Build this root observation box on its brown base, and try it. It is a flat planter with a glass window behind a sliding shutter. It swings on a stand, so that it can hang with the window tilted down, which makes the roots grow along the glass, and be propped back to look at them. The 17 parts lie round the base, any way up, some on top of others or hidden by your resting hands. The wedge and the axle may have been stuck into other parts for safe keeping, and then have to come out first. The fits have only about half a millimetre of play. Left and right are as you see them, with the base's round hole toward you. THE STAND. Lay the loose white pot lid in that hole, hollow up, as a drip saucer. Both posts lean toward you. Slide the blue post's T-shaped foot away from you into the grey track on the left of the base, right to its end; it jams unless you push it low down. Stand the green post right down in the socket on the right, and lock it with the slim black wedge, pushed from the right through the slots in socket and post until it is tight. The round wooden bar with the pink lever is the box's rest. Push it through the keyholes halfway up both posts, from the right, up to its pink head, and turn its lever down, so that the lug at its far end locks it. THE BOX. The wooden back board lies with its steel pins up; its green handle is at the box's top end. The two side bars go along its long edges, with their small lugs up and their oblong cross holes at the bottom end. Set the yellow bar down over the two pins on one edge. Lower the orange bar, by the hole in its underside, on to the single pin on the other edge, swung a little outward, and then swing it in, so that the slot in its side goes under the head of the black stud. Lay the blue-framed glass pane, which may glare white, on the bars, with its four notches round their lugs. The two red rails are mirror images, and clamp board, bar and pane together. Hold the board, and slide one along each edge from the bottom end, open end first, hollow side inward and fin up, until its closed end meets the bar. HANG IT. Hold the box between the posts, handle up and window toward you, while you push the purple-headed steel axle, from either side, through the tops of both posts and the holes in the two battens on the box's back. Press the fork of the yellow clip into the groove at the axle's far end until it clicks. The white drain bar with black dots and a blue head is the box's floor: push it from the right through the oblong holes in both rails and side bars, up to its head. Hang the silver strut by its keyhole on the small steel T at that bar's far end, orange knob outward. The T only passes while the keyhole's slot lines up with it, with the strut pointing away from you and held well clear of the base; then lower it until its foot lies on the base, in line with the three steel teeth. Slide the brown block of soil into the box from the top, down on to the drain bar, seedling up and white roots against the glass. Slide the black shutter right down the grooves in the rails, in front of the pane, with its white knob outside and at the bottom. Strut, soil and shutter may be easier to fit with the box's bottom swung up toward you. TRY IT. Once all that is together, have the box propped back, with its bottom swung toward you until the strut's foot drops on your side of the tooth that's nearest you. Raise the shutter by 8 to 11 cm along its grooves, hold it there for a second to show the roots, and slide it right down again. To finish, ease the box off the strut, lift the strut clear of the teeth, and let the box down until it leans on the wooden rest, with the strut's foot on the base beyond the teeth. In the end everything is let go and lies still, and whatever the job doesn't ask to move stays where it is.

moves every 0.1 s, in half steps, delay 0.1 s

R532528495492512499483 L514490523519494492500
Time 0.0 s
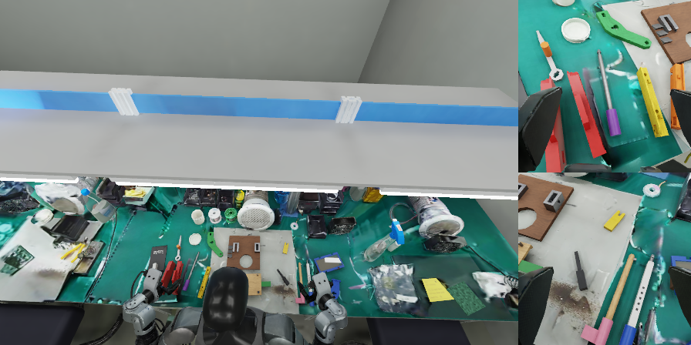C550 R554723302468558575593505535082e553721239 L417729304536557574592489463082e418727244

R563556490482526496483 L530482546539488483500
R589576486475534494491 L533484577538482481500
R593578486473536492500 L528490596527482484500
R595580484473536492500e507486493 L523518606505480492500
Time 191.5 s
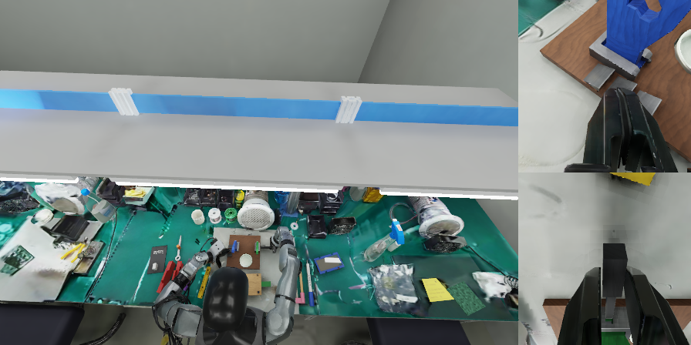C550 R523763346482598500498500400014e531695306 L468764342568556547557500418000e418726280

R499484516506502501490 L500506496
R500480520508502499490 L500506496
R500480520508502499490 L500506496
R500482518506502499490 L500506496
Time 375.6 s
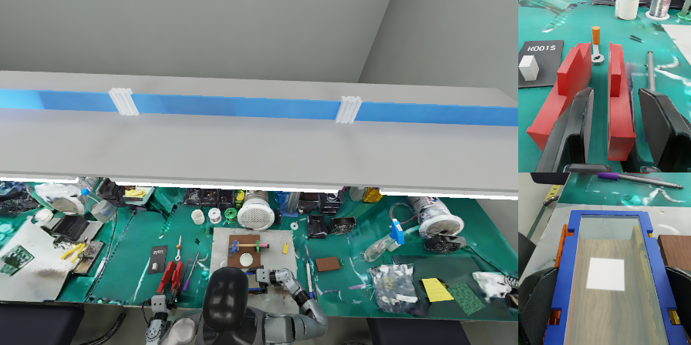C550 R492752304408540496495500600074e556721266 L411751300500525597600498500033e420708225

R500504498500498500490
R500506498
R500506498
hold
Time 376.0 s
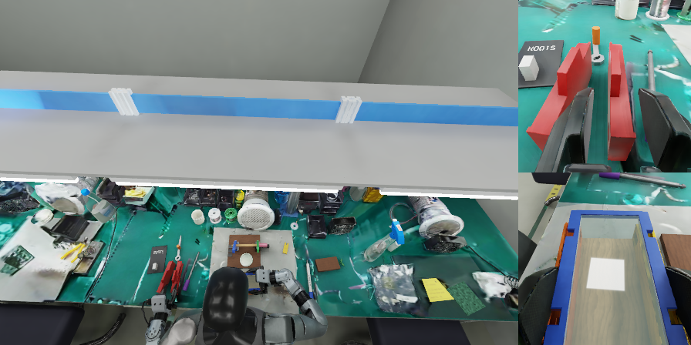C550 R492753304408540495495500600074e556721266 L411751300500525597600498500033e420708225

hold
hold
hold
R500500500500500500514
R500500500500500500509
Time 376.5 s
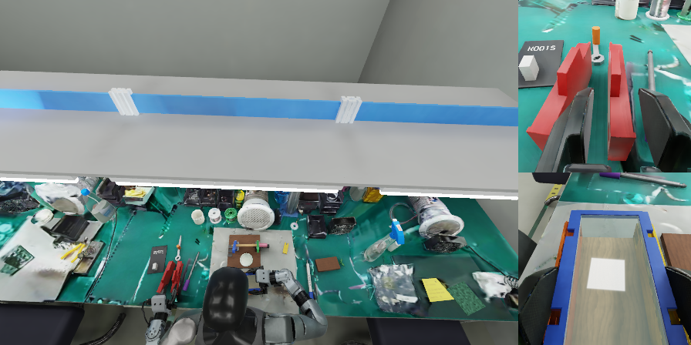C550 R492753303408540495494500600074e556722266 L411751300500525597600498500033e420708225

R500500500500500500507
hold
hold
hold
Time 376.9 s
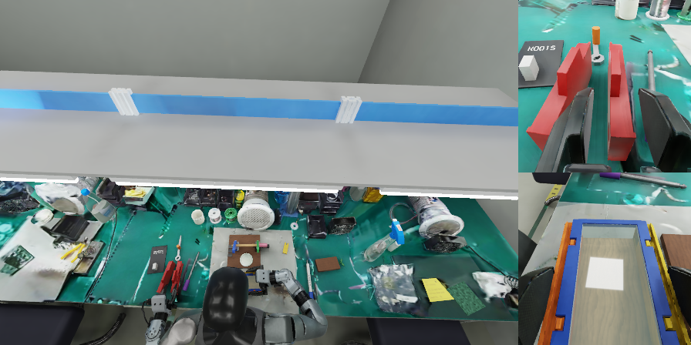C550 R492753303408539495494500600081e556721266 L411751300500525597600498500033e420708225

R510494501
R518486500
R526478502
R522476504
R522476504
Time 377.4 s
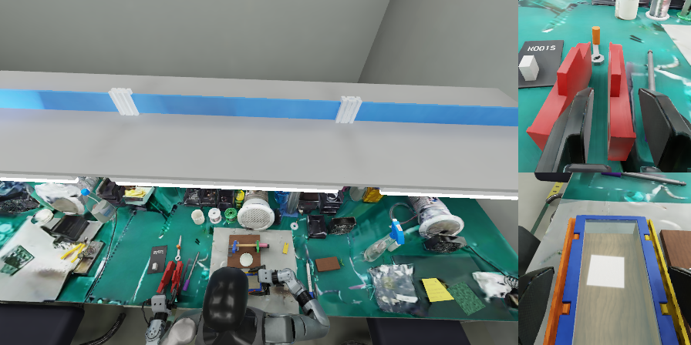C550 R495752303409541494494500600081e558720265 L411751300500525597600498500033e420708225

R524476504
R528476504
R524476504
R514484505
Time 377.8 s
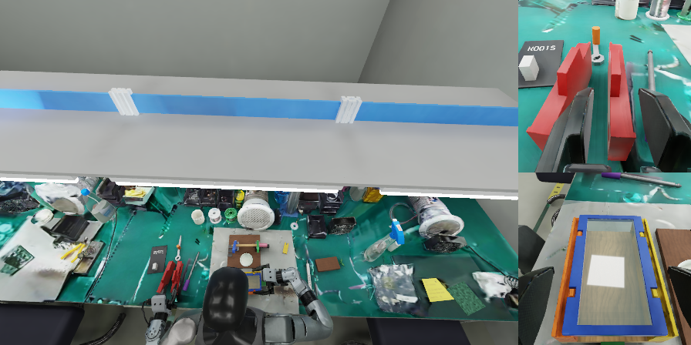C550 R499749303409540494494500600081e560717264 L411751300500525597600498500033e420708225

R506490503
R502494504
R502494504
R502496504
R502496504
R502496504
R502496504
R502496504
R502496502
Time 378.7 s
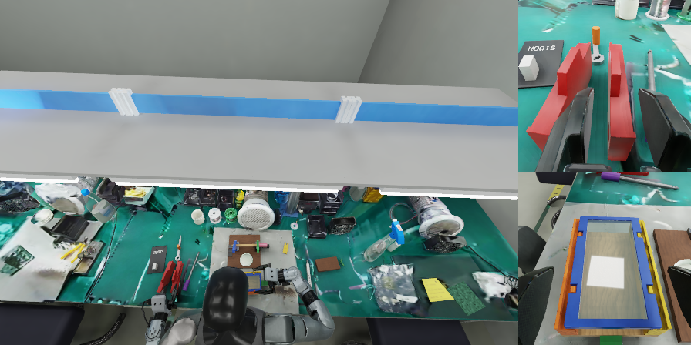C550 R500747304408540494494500600081e560716264 L411751300500525597600498500033e420708225

hold
hold
hold
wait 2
R518500502500500482463 L500498500
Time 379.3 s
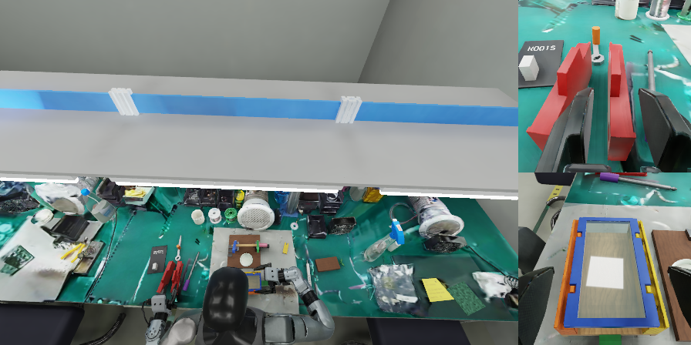C550 R501747304408540495494500600081e560716264 L411751300500525597600498500033e420708225

R536502503503500464463 L502496500
R547506504502500450476
R545508506503500448494
R547520508503500448500
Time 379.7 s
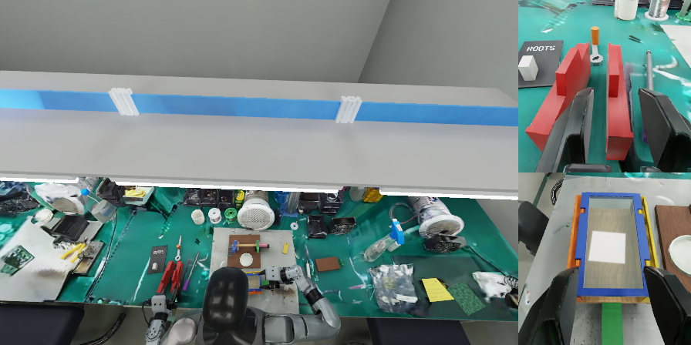C550 R507747304419558494494501600045e563709265 L411751300501525597600497500033e420707225

R551530508505500445500
R553556507503502446500
R555574507503502446500
R539558507503502464500
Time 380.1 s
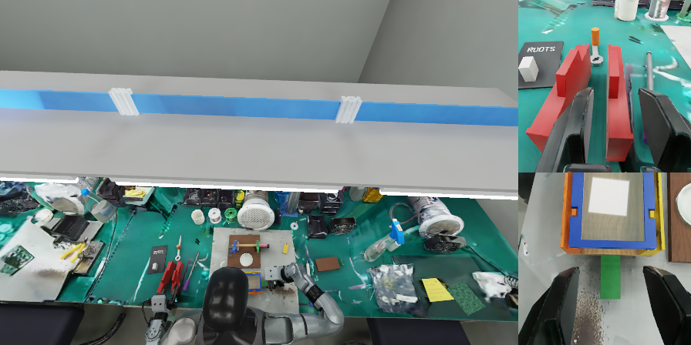C550 R515753305440580495493501600045e565703267 L411751300501525597600498500033e420707225

R522530504502500480500
R510510503501500492500
R504504504
R504504504
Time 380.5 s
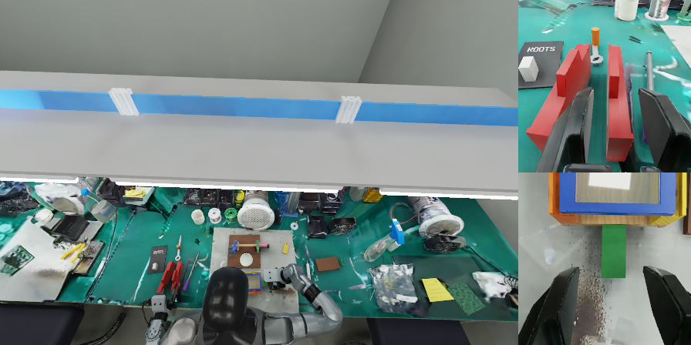C550 R518758305449586495494502600045e564704268 L411751300501525597600498500033e420707225

R505502506
R505502506
R505504506
R505504506
R505502506
R503502506
R503502506
R505502506
R500510504
R496516504
R494520505
R497520508
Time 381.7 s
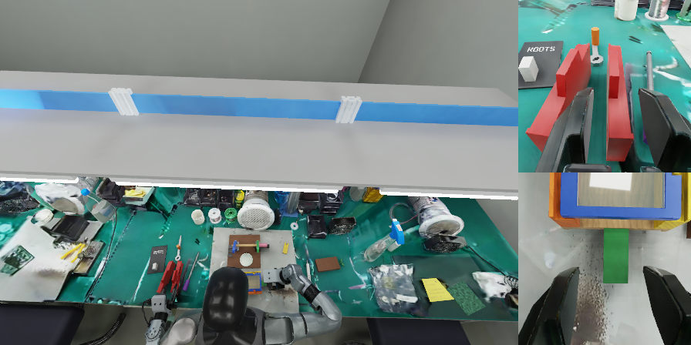C550 R517759304449586495493502600045e564705269 L411751300501525597600498500033e420707225

R499520506
R503514506
R503512506
R501514506
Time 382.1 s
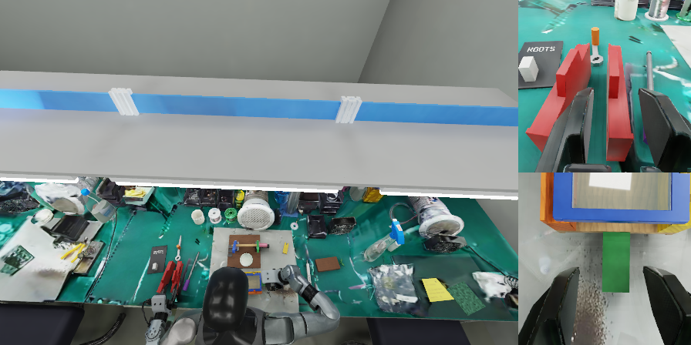C550 R516761304449586495493502600045e563707269 L411751300501525597600498500033e420707225

R499514506
R499514506
R501512506
R501512506
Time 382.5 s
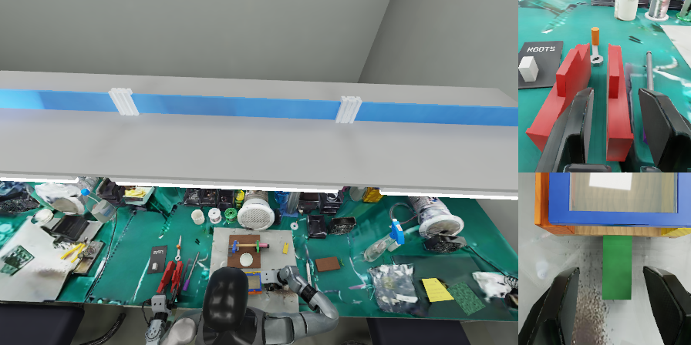C550 R515763304449586495493502600045e563709270 L411751300501525597600498500033e420707225

R501512506
R501510506
R501510506
R501510506
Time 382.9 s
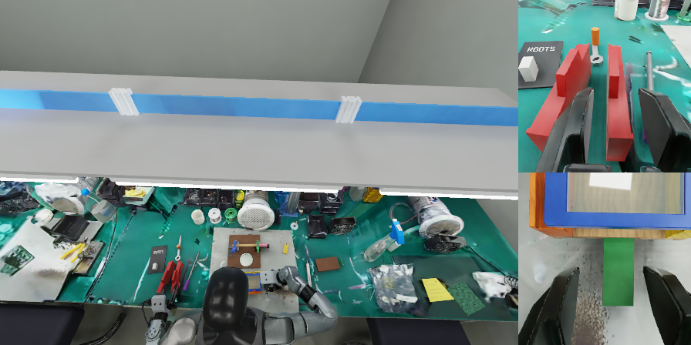C550 R514764304449586495493502600045e562710270 L411751300501525597600498500033e420707225

R501510506
R501510506
R499510506
R499512506
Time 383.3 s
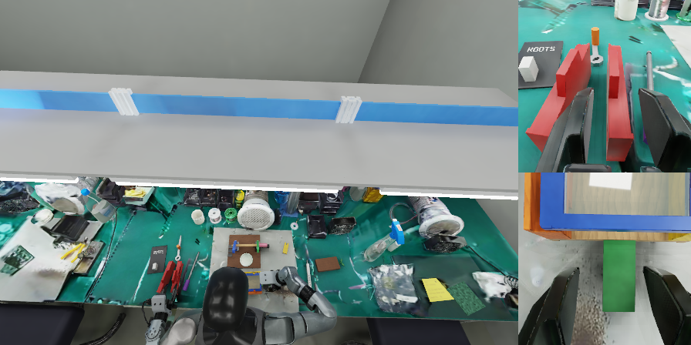C550 R513766304449586495494502600045e562710270 L411751300501525597600498500033e420707225

R499512506
R503508506
R503506506
R503504506
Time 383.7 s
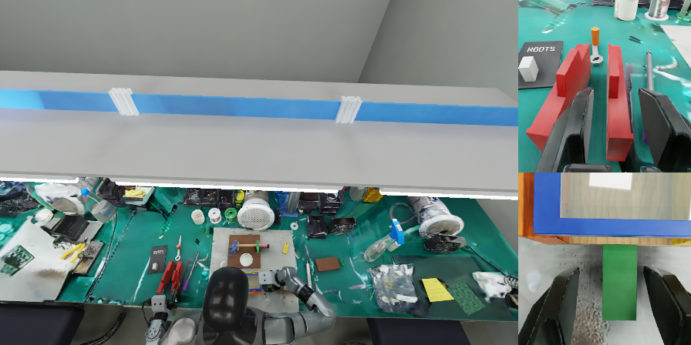C550 R513767304449586495494502600045e561711270 L411751300501525597600498500033e420707225

R505504506
R505502506
R503502506
R503502506
R503502506
R503502506
R503502506
R502502504
R502502504
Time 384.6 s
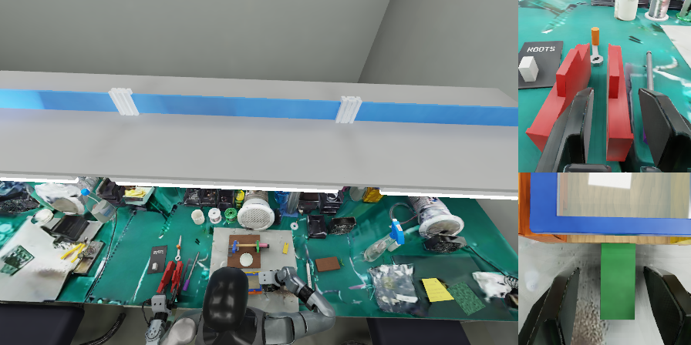C550 R513767304450586495494502600045e561711270 L411751300501525597600498500033e420707225

R502502504
R502502504
hold
hold
R500502500502500500460
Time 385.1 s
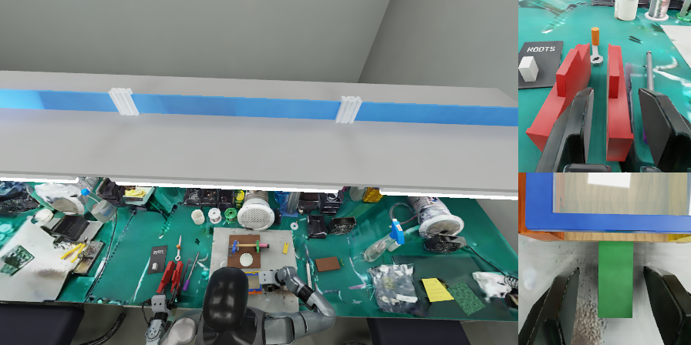C550 R513767305450587496494501600045e561711271 L411751300501525597600498500033e420707225

R500502500502500500460
R500502500502500500470
R500500500500500500481
R500500500500500500481
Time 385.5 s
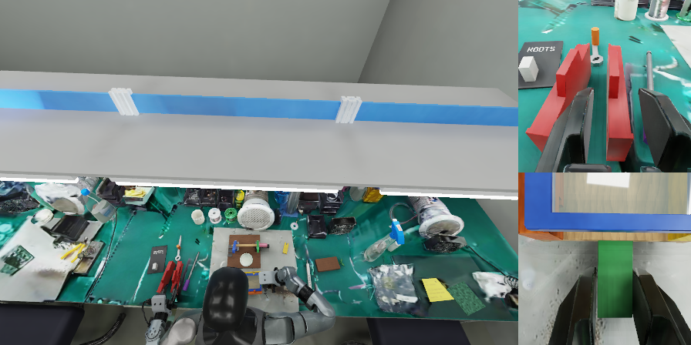C550 R513767305450587496494501600020e561711270 L411751300501525597600498500033e420708225

R500500500500500500481
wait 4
L499502508
L499504516
L500504522
L498504520
L500504520
L501502514
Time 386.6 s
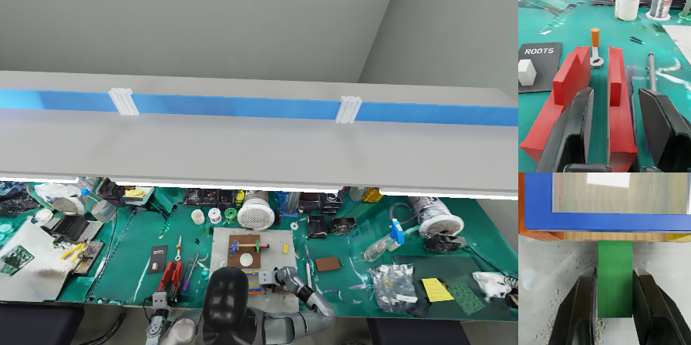C550 R513767305450587496494501600020e561711270 L411751302501526597600498500033e419709226

L501504512
L501504512
L501502514
L499504512
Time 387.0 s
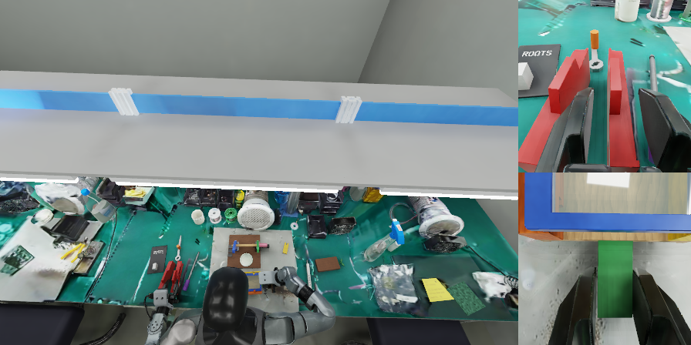C550 R513767305450587496494501600020e561711270 L411752305501525597600498500033e419710228

L499504512
L499504512
L499502512500500500500
L501502510
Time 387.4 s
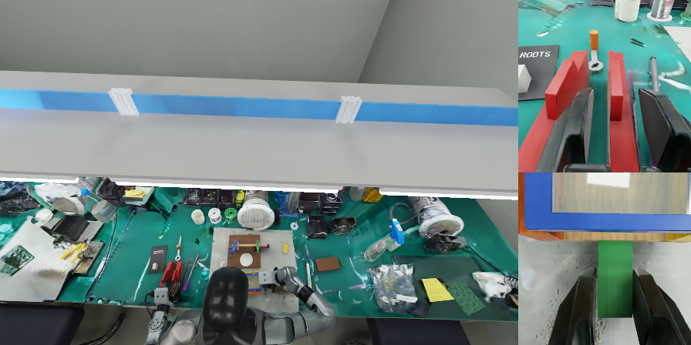C550 R513767305450587496494501600020e561711270 L411752306501525597600498500033e418711229

L501502510
L501502510
L501502510
L499502510
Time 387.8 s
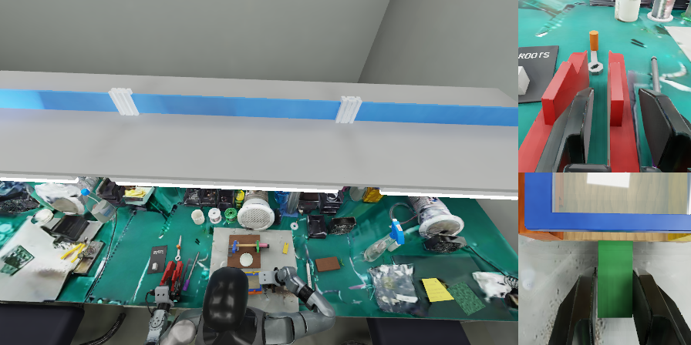C550 R513767305450587496494501600020e561711270 L411753308501526597600498500033e418711229

L499502510
L499502510
L499502510
L501502512
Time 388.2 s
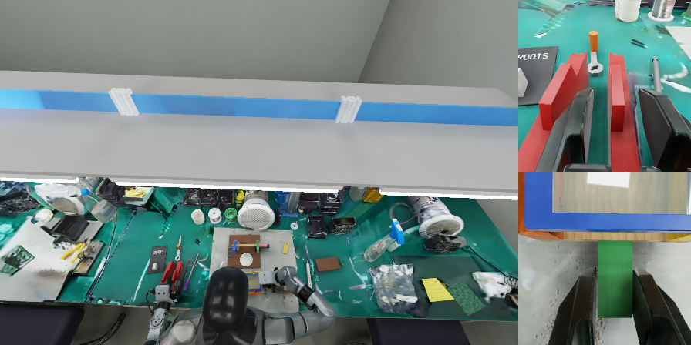C550 R513767305450587496494501600020e561711270 L411753309501526597600499499033e417712230

L501502510
L501500506
hold
hold
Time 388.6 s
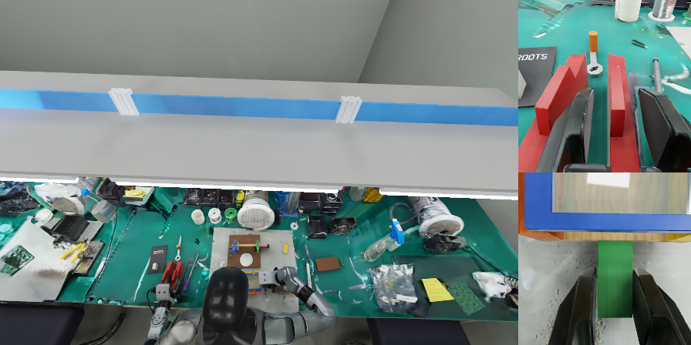C550 R513767305450587496494501600020e561711270 L411753310501526597600498499033e417712231

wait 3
L500500502500500500466
L500500502500500500466
L500500502500500500480
L500500502500502500492
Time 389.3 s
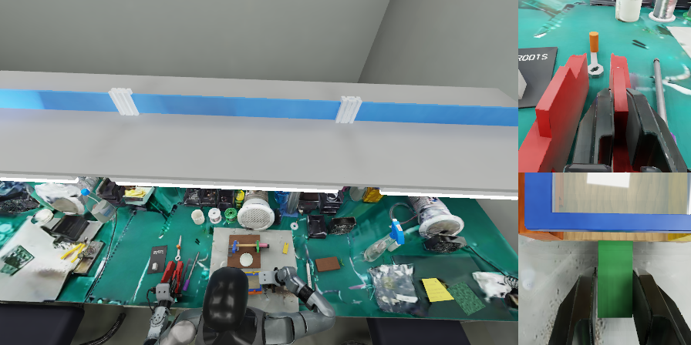C550 R513767305450587496494501600020e561711270 L411753310501526597600499500008e417713231

L500500502500502500492
L500500500500500500492
hold
hold
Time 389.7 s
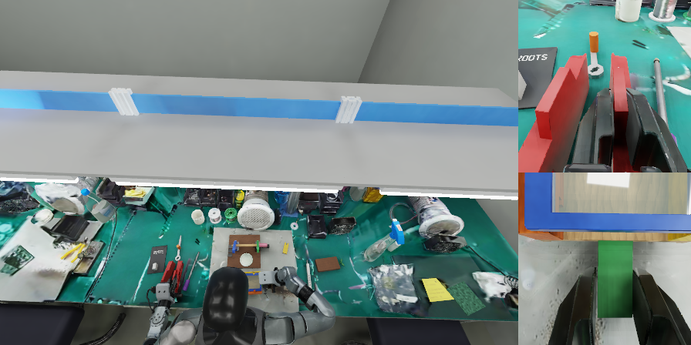C550 R513767305450587496494501600020e561711270 L411753310501526597600499500008e416712231

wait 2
L502480500
L500462500
L498444502
L499438506
L513444509515516507492
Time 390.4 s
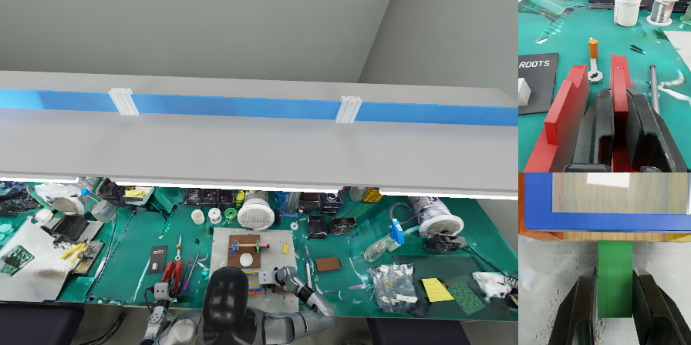C550 R513767305450587496494501600020e561711270 L411748309501527596600499499008e415707230

L527450514525534516492
L538460519528550520492
L544468522522558520492
L548480526511562515492
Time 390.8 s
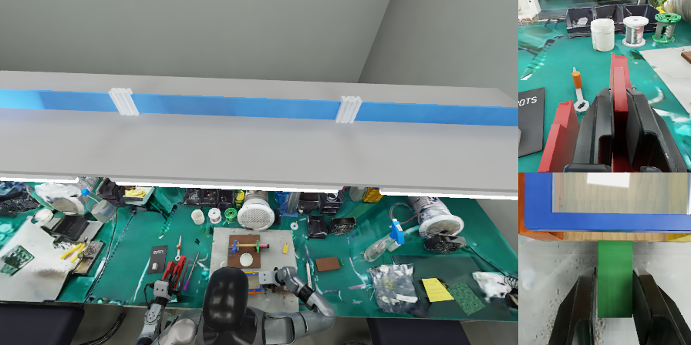C550 R513767305450587496494501600020e561711270 L416740312520517597597507479008e414706232

L550486526505562512492
L548496522496560504492
L546502518490560501492
L547510510486558497492
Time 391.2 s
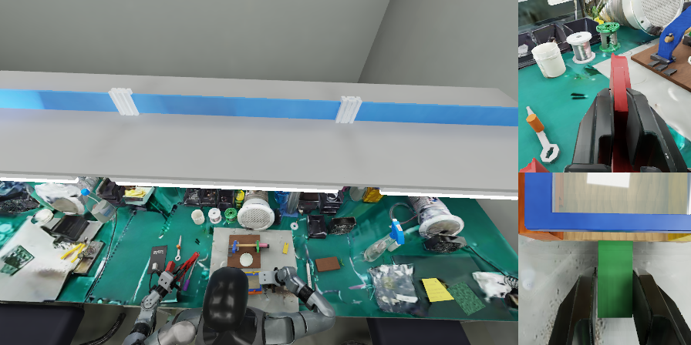C550 R513767305450587496494501600020e561711270 L426738317556517581581513442008e408707241

L547512504484558495492
L552520493483558493492
L553524489483558493492
L560532479484560495492
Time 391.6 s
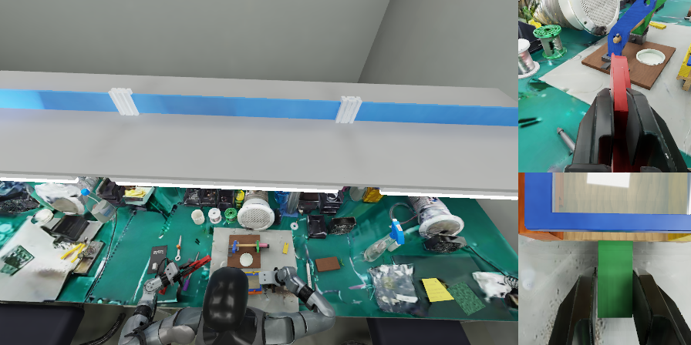C550 R513767305450587496494501600020e561711270 L437740318582520553554506416008e406710253

L566538472486560499492
L575550467491562507492
L581556465495562510492
L552540475499542510492
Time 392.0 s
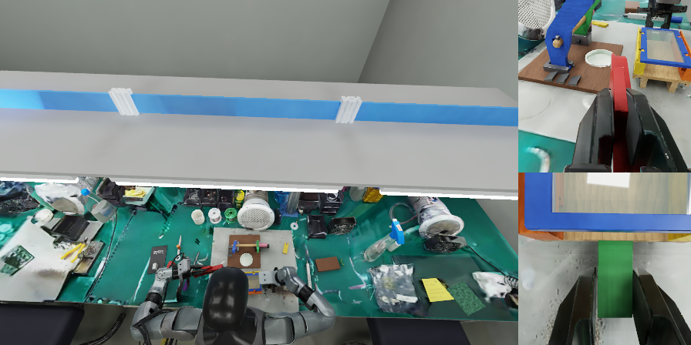C550 R513767305450587496494501600020e561711270 L450746314596521519519500402008e408717262

L519524486499520508492
L500508496498504504492
L498498504
L501494506
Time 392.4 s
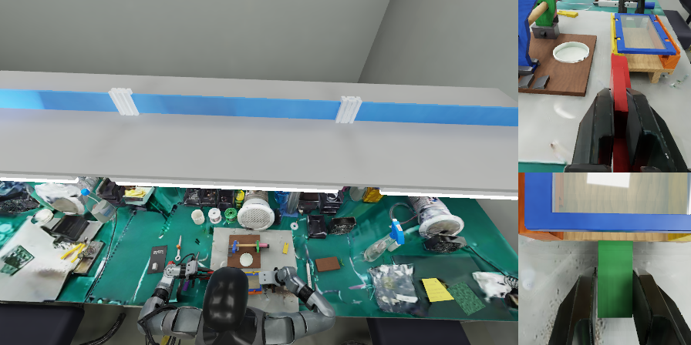C550 R513767305450587496494501600020e561711270 L455751311597524505506498400008e410720266

L501494506
L501494506
L499494506
L499494506
L499494506
L499494506
L499494506
L499494506
L501494506
L505492506
L506492505
L506492505
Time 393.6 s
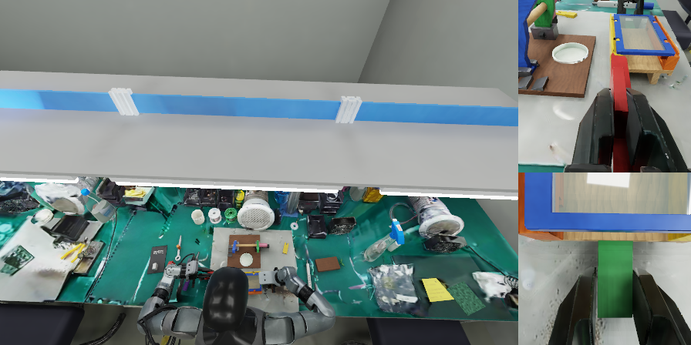C550 R513767305450587496494501600020e561711270 L455750311597524505505498400008e409720266

L506494503
L508494501
L508494501
L506496499
